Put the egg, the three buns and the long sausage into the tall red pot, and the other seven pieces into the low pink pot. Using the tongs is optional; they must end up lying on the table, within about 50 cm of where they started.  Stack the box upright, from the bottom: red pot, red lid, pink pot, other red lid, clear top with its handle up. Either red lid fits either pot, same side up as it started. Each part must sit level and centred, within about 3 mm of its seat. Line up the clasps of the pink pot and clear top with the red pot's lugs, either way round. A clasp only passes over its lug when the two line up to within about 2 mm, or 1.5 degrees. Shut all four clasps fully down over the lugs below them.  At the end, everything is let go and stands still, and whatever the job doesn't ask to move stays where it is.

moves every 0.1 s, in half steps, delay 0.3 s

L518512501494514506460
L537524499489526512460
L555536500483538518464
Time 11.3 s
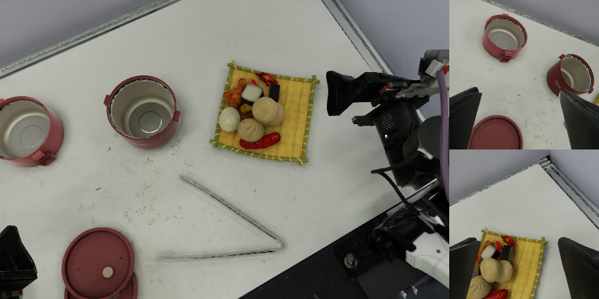C575 R557631320485514598596525511087 L419623250456525586578462550088

L566540500481546522490
L573536499482552524494
L573536499481554526500
L573538499480554528500
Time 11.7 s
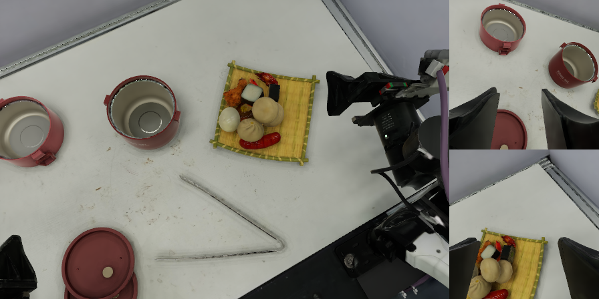C575 R557631320485514598596525511087 L423628251463529588583467545044

L573540499478556527500
L574542497478556527500
L571542495479554525500
L573542496481554526500
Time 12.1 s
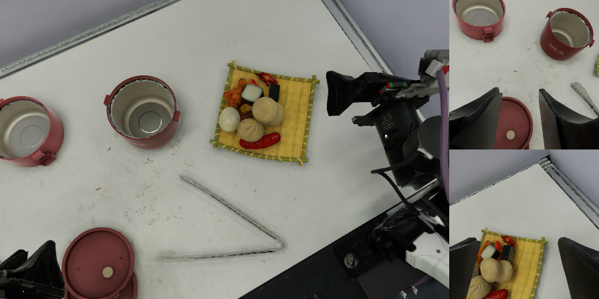C575 R557631320485514598596525511087 L433633251481534592594479527041

L571546495479554525500
L571548495479554525500
L569548494479554525500
L567544493479554525500
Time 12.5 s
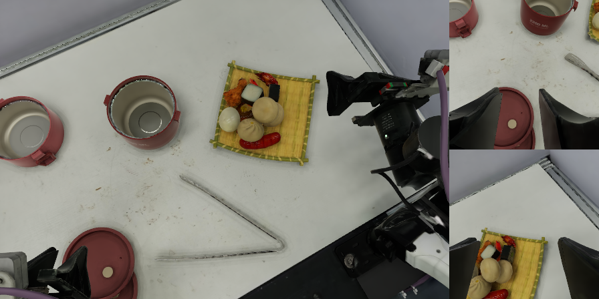C575 R557631320485514598596525511087 L443637251500541591600491504041

L567542493481554526500
L565536494482554524500
L566528495485554524500
L564522496487552525500
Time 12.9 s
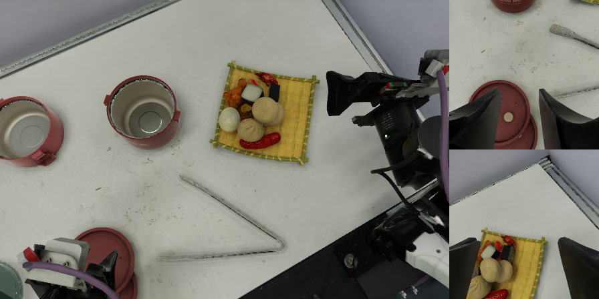C575 R557631320485514598596525511087 L453646251517553583598501479041

L566514500489554524500
L564510500490554522500
L561514501490552522500
L562516499489552521500
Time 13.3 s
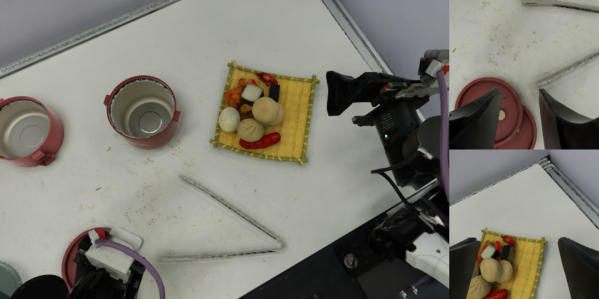C575 R557631320485514598596525511087 L464655250530566569589506455041

L564518499489552521500
L562516499489552521500
L559518500489550521500
L559518500489550521500
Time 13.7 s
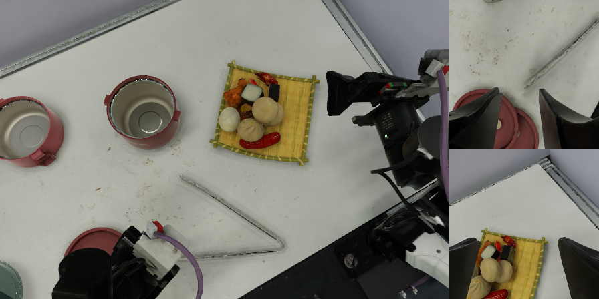C575 R557631320485514598596525511087 L473661249538575554574509434041

L559520500486550522500
L557522499486550522500
L556522498486550522500
L535512499491536516500
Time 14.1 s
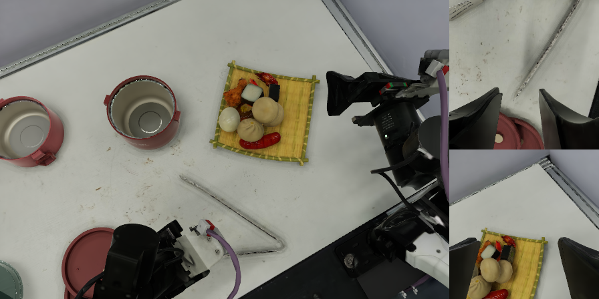C575 R557631320485514598596525511087 L483666249542583536555508417041

L531508497492534514500
L526504498493530512500
L530504498493530512500
L526504498494526511500
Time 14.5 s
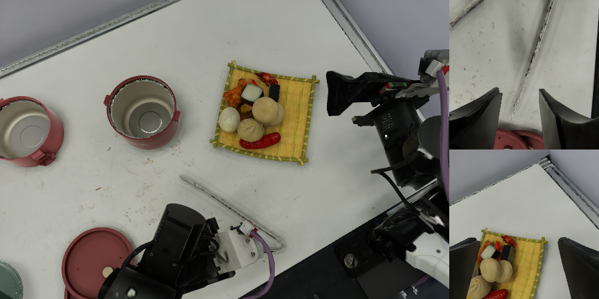C575 R557631320485514598596525511087 L492672248540589519535505406041

L519502494494522511500
L515498497495520509500
L518498501496518507500
L519500499496518507500
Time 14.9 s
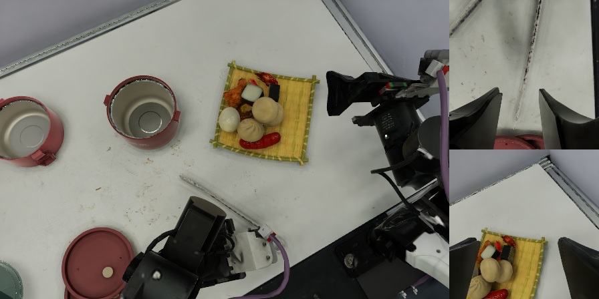C575 R557631320485514598596525511087 L496675248538592511523502403041

L517500498495518509500
L517498498495518509500
L513494498496514507500
L505492498498510504500
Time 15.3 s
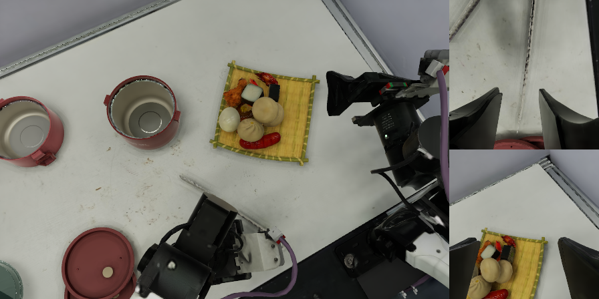C575 R557631320485514598596525511087 L499676248536593506516501401041

L502490496498508504500
L501490498499506502500
L501490498
L503490499
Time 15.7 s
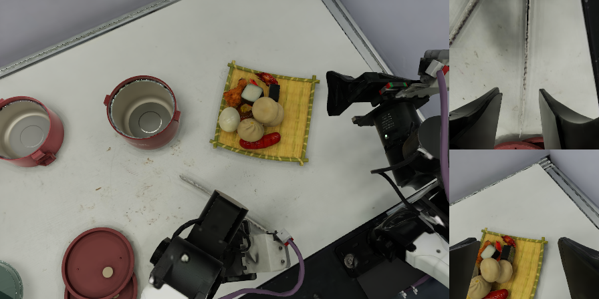C575 R557631320485514598596525511087 L500677248534594503511499401041

L503490499
L501494498
hold
hold
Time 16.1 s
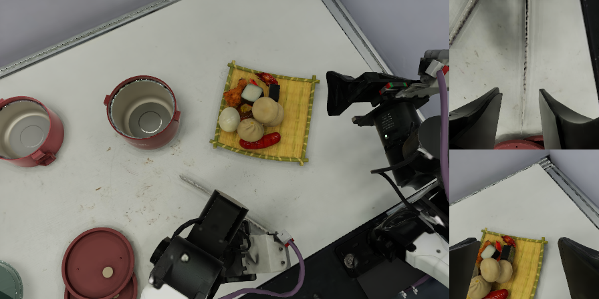C575 R557631320485514598596525511087 L500676248533594503510499401041

hold
hold
hold
L501524498
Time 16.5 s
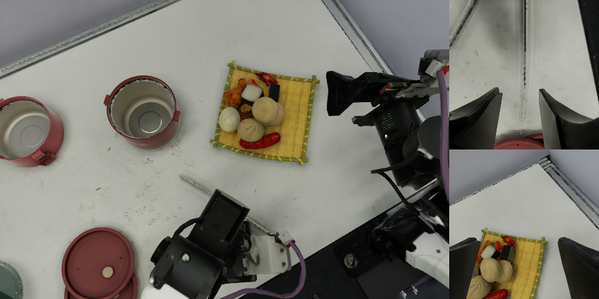C575 R557631320485514598596525511087 L500676248533594502509499400041

L502546496500502500500
L502568496
L501582494500504500500
L501576498
L503564506505502496500
L506542510506500497500
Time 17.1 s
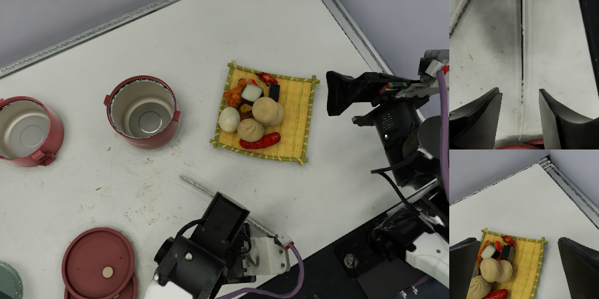C575 R557631320485514598596525511087 L500681247532595500508498400041

L506526510506500497500
L503514506505500496500
L501510503
L499510497501500498460
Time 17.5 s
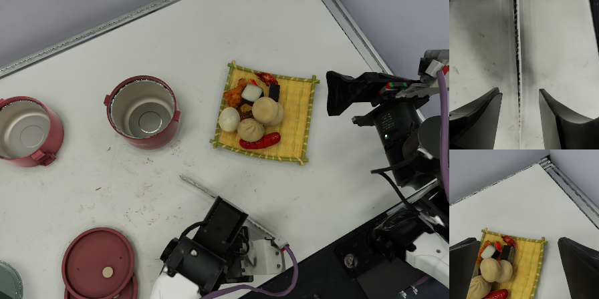C575 R557631320485514598596525511087 L500689246532595500507497400041

L497510496501500498460
L496510495500500500473
L497508496500500500495
L497506496500500500495
